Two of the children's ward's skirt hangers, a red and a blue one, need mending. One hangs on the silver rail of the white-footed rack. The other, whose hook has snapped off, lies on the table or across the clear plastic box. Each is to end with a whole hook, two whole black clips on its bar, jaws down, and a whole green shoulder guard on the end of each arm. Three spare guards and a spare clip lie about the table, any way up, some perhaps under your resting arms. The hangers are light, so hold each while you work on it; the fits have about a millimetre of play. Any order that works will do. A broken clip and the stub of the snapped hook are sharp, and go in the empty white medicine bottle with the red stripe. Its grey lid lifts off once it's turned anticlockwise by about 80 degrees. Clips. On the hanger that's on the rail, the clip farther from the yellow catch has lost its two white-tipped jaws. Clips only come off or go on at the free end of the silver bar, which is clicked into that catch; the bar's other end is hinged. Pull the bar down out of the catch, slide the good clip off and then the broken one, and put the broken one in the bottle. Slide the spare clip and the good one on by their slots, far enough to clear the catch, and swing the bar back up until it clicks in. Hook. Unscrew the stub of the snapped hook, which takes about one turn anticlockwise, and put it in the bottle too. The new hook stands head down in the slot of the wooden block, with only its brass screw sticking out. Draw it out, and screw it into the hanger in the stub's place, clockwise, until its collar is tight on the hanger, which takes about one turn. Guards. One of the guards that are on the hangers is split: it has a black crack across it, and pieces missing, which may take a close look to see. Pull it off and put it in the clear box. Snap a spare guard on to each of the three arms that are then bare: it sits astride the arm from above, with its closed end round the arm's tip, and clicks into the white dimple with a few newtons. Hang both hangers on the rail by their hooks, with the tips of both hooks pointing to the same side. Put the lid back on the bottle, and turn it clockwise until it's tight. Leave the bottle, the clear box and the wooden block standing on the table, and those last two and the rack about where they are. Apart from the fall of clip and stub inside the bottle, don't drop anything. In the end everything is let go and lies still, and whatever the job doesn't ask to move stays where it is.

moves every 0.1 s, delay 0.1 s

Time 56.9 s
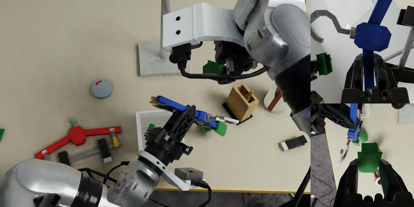C562 R521604318486598512505489599027e543571271 L515632317557493582452578540014e453620277

R472489495501508506490e483488495 Le495505496
R479502494501507505490
R483512494501506504490 L501498500
R478514490500504503490
R481510493501503503490
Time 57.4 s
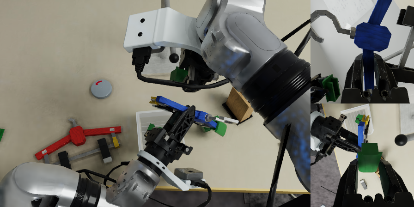C562 R510607315482597513515489598027e538569271 L515632317557493582452578540014e452622276

R486510497501502502490
R490509501
R492507502
R494504503
R495503503
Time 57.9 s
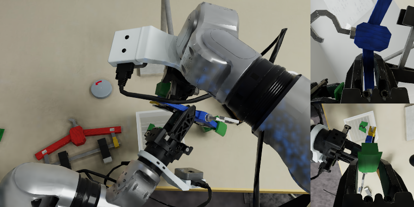C562 R506612314481597513516490598027e537570272 L515632317557493582452578540014e452622276

R495503503
R495502503
R495502503
R496500502
R497498502
